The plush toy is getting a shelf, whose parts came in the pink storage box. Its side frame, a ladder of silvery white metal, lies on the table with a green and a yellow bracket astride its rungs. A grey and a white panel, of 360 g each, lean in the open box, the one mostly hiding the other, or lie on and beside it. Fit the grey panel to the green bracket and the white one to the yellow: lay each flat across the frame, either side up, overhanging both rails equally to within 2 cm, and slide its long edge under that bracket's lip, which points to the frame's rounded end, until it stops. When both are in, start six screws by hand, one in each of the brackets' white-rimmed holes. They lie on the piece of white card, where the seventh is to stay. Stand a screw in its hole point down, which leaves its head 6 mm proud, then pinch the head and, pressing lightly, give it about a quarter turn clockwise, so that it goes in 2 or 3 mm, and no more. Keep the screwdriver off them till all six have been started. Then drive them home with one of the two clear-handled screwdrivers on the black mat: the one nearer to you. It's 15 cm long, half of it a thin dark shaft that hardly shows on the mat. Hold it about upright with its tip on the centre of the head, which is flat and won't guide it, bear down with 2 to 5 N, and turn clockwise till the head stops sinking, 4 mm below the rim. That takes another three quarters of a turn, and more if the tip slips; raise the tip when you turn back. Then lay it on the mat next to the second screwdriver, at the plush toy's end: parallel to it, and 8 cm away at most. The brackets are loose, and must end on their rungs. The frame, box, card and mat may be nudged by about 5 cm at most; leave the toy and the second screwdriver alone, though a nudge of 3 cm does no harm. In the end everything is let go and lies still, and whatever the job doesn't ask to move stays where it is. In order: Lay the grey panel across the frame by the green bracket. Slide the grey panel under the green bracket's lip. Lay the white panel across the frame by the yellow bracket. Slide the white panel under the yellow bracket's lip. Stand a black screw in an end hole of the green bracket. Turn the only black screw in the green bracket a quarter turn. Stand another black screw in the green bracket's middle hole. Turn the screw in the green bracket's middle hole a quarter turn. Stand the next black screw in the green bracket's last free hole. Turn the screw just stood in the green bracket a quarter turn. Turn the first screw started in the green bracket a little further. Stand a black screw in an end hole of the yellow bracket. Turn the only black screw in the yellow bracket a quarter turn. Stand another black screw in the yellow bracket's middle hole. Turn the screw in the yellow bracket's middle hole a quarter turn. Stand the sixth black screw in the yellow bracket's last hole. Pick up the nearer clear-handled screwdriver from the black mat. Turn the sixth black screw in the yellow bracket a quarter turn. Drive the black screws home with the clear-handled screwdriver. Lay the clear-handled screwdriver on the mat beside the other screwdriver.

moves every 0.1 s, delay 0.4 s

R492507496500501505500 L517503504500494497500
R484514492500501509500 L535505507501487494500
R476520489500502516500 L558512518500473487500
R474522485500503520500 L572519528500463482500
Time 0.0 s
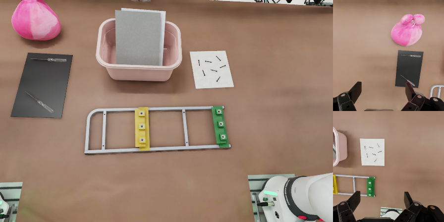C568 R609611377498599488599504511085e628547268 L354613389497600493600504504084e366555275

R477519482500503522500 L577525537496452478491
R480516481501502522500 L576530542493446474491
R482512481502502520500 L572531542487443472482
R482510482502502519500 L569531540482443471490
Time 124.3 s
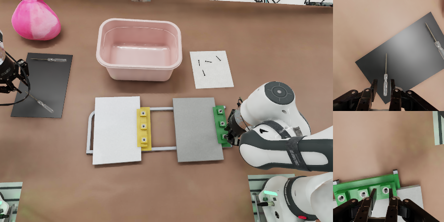C568 R580702307500600500491500400025e621545248 L391690341500600500557500582027e368547253

R493515539496464499500
R493519534496471499500
R494521530496477500500
R496523521497484500500
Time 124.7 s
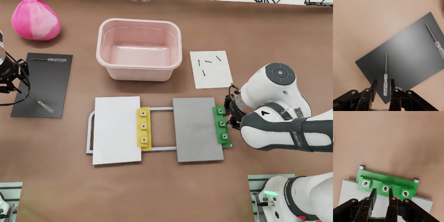C568 R580697322500600503538503408025e621545253 L391690341500600500557500582027e368547253

R497523514497490500500
R498521510498493500500
R498518509499495500500
R499516509500496501500
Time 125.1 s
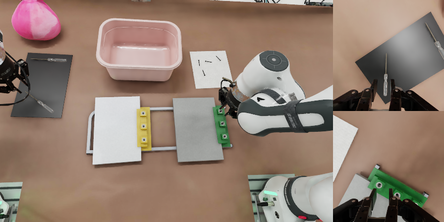C568 R579699329500600501558501418025e620546262 L391690341500600500557500582027e368547253

R499515509500496501500
R499514509500497501500
R500514508499497500500
R500514508499497500500
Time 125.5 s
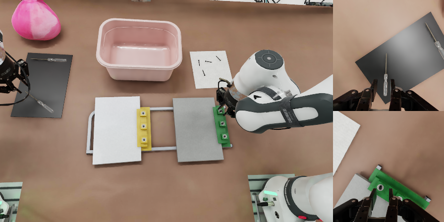C568 R578702329500600500560500420025e619547266 L391690341500600500557500582027e368547253

R500513508499497500500
R499513508499497500500
R499512507
R498511503
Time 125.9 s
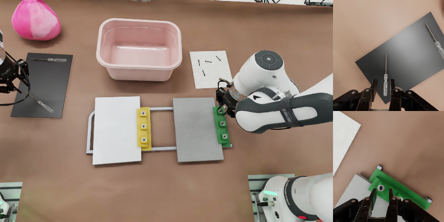C568 R578702330500600501560501420025e619547267 L391690341500600500557500582027e368547253

R498508501
R499504499
hold
R501498498
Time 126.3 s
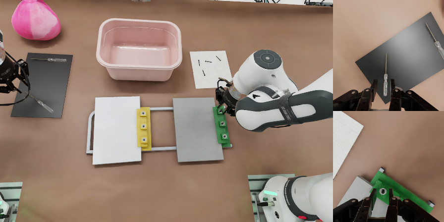C568 R579704332500600501562501422025e619548270 L391690341500600500557500582027e368547253

R502498497
R502498497
R502498497
R502498497
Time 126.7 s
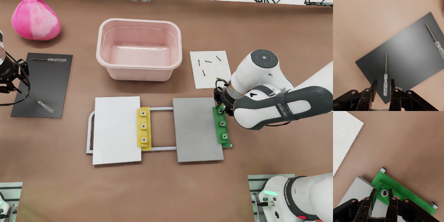C568 R578706332500600499562500422025e618549273 L391690341500600500557500582027e368547253

R502498497
R502498497
R502498497
R502498497
R503497497
R503497497
R503497498
R501497499
R500497500
R499498501
R498498502
R498498502
R498498502
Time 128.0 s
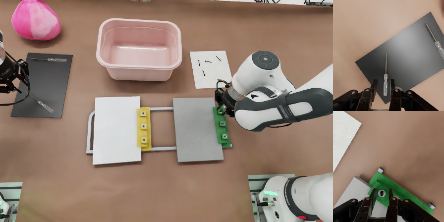C568 R579706331500600499563499422025e618549272 L391690341500600500557500582027e368547253

R498499501
hold
hold
hold
R498500501
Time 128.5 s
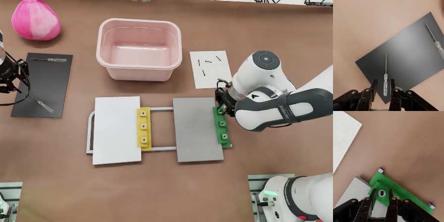C568 R579706331500600500563500422025e618548272 L391690341500600500557500582027e368547253

R497501502
R497501502
R497501502
R498501502
R498501502
R498501502
R498501501
R499502501
R499502500
R499502500
R499503500
R499502500
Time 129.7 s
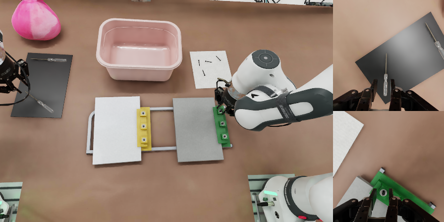C568 R578705332500600500563500422025e618548272 L391690341500600500557500582027e368547253

R499502500
R499502500
R499503500
R500503500
R500502500
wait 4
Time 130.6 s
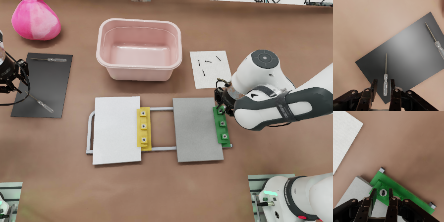C568 R578706332500600499563499422025e618549272 L391690341500600500557500582027e368547253

R500500501501500501475
R500500501501500501475
R501501500501500501476
R501503499501500500490
R502504498501503500495
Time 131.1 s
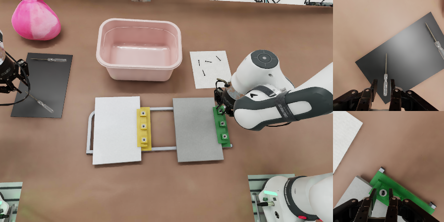C568 R578706332500600499563499422025e618549273 L391690341500600500557500582027e368547253

R502504498501506500495
R502505498501517500495
R502505498501525500495
R502505498501533500495
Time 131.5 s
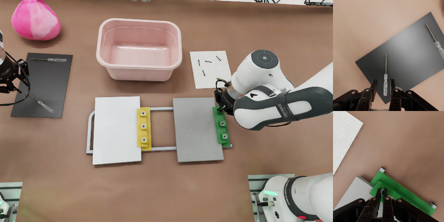C568 R578706332500600499562500422006e618549273 L391690341500600500557500582027e368547253

R502505498501537500495
R502505498500532500495
R502505498500524500495
R502505498500514500495
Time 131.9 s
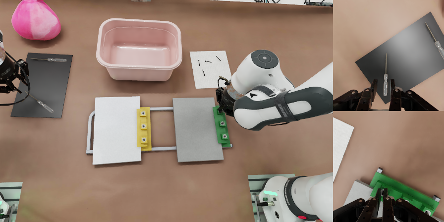C568 R578706332500600500542500409006e618549273 L391690341500600500557500582027e368547253

R502504498500508500495
R502503498500504500495
R502502499
R502501499500501500520
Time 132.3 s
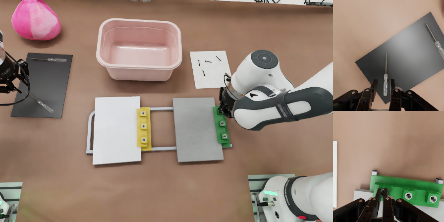C568 R578706332500600500517500401006e618549273 L391690341500600500557500582027e368547253

R502500499500501500520
R502499499500500500520
R502497499500500500510
R501493498
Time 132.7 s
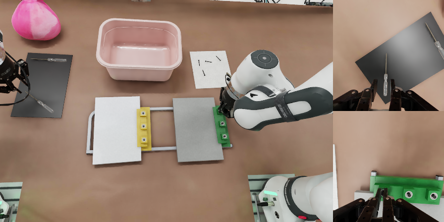C568 R578706332500600500512500401006e618549273 L391690341500600500557500582027e368547253

R501489498
R501489498
R502490499
R503490498
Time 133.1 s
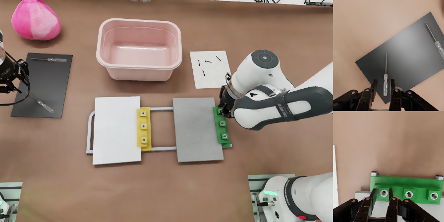C568 R578706332500600500511500401025e618549273 L391690341500600500557500582027e368547253

R504491498
R504491497
R504491497
R504491498
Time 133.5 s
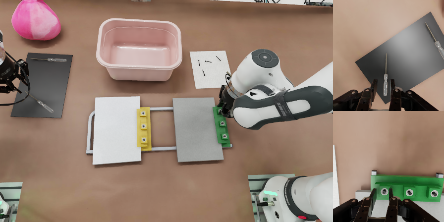C568 R577706332499600500510500400025e618549272 L391690341500600500557500582027e368547253

R503493498
R503496498
R503500497
R503503497
R502503497
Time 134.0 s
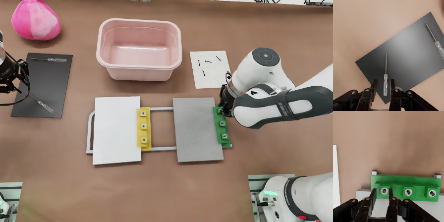C568 R578704332500600500511500401025e618548271 L391690341500600500557500582027e368547253

R501502499
hold
R499501502
R499501502
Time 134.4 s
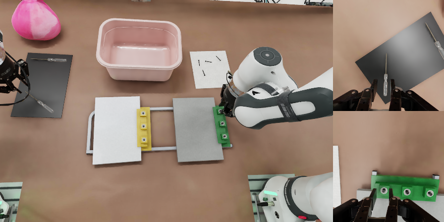C568 R578703332500600500512500401025e619548269 L391690341500600500557500582027e368547253

R499501502
hold
hold
hold
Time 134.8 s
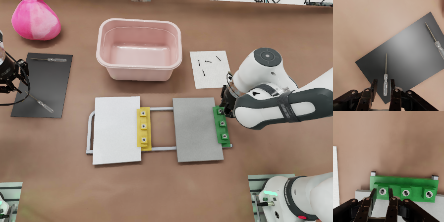C568 R578703332500600500512500401025e619548269 L391690341500600500557500582027e368547253

hold
R498488508502494501500
R496475516504488501500
R491469535510471501500
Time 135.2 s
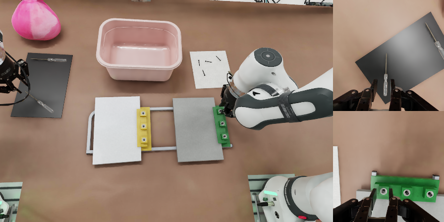C568 R578703332500600500512500401025e619548269 L391690341500600500557500582027e368547253

R487467552515457501500
R486475560519446498500
R487486563522441494500
R488497557521444491500
R488507551518448490500
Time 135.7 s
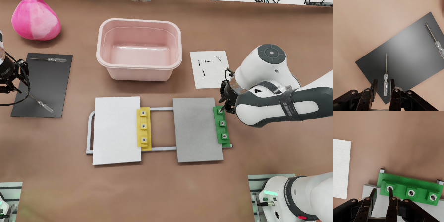C568 R577699337497600506530506405025e620547267 L391690341500600500557500582027e368547253

R488514547515455490500
R488517545514459490500
R488519544513465489500
R487520542513469489500
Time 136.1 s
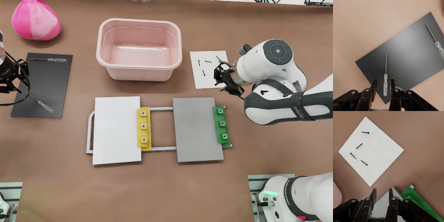C568 R573691353493596527578522441025e621547269 L391690341500600500557500582027e368547253

R486521540512472489500
R485521540512475490500
R487523539511478491500
R488524538510481492500
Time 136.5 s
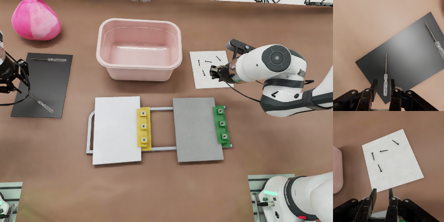C568 R572693364488592538597519484025e620551279 L391690341500600500557500582027e368547253

R489528536509484493500
R490531535508487494500
R492532530505492496500
R494533525503496499500
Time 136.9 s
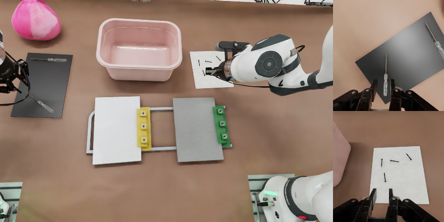C568 R569697372487588545599508513025e616555288 L391690341500600500557500582027e368547253

R496528519
R497522515
R498514514
R498508513
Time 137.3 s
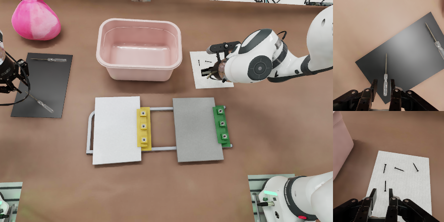C568 R567705378486586549596500528025e613561296 L391690341500600500557500582027e368547253

R498505512
R499504512
R499505511
R499505510
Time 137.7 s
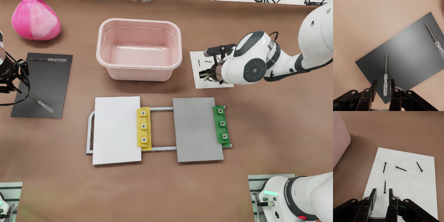C568 R567709379486586549596500528025e613564301 L391690341500600500557500582027e368547253

R500506506
R499505503
R499503501
hold
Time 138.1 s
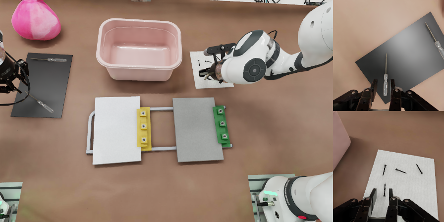C568 R566709381485585550596500528025e613565301 L391690341500600500557500582027e368547253

R500498499
R501497499
R501497499
R501497499
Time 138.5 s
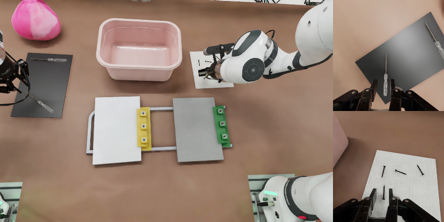C568 R566711382485585550596501527025e613566303 L391690341500600500557500582027e368547253

R501497499
R501497499
R501497499
R501497499
R501500499
R501502499500501500500
R501505499
R501508499
R501510498
R501512498
R501513497
R502514497
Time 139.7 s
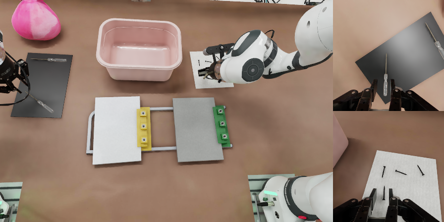C568 R566711383485585551596501527025e613566303 L391690341500600500557500582027e368547253

R501514497
R501513498
R501512498
R501510498
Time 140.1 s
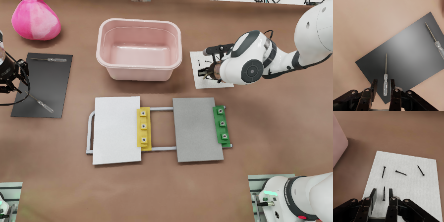C568 R566711383485585551596501527025e613567304 L391690341500600500557500582027e368547253

R500509498
R500509499
R500509499
R500508499
